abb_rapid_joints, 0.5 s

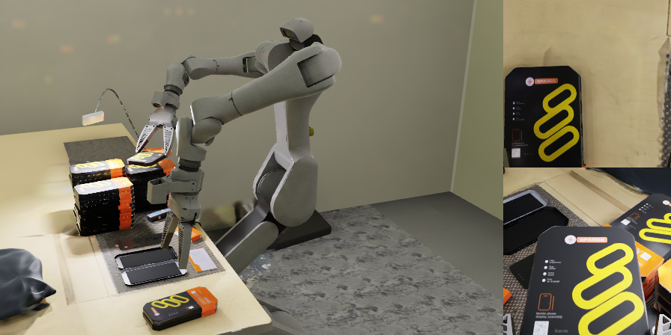R joints -140 -64 54 -127 45 -37 50, 153 -277 222, 44 58 -68, 80 -60 0, 99. L joints -46 69 151 -110 -147 35 45, 226 347 143, 21 3 -98, 14 -99 0, 115. Base. Camera 507 1706 887, -32 -88 -34, -94 34 0
T_ROB_R: MoveAbsJ [-140.2,-64.5,54.1,-126.7,44.5,-36.5,49.6], vmax, fine, tool0;
T_ROB_R: g_MoveTo 99.3;
T_ROB_L: MoveAbsJ [-45.7,68.9,151.2,-109.8,-146.5,35.2,45.4], vmax, fine, tool0;
T_ROB_L: g_MoveTo 114.5;
Set_base [0.0,0.0,0.0];

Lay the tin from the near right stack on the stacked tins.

T_ROB_R: MoveAbsJ [-131.4,-65.9,34.3,-145.5,67.2,-42.8,3.6], vmax, fine, tool0;
T_ROB_R: g_MoveTo 88.1;
T_ROB_L: MoveAbsJ [-47.7,66.9,154.2,-109.6,-147.0,34.0,43.6], vmax, fine, tool0;
T_ROB_L: g_MoveTo 115.6;
